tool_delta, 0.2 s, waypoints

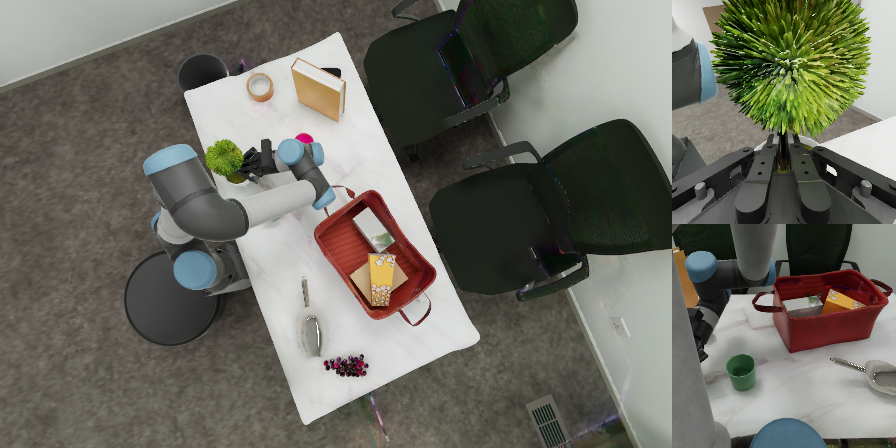R -336 1396 336, -96 26 -10, -6 16 99, 6. Camera 1508, 0 99 11, 100 0 0

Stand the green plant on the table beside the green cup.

R497501500500500500495
